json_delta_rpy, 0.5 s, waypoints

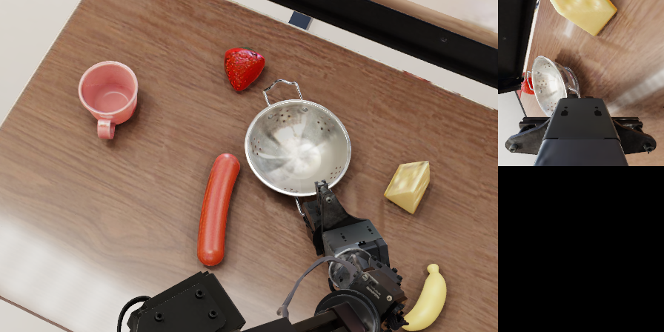R 305 -62 34, 57 47 -67, -53 -42 -74, 7. Camera 60 -95 771, 33 14 -93, 39 -92 0

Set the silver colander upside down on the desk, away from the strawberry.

{"arm": {"position": {"x": -14.9, "y": 37.5, "z": 147.1}, "rotation": {"roll": -22.3, "pitch": -5.1, "yaw": 21.1}, "grip": 0.00}}
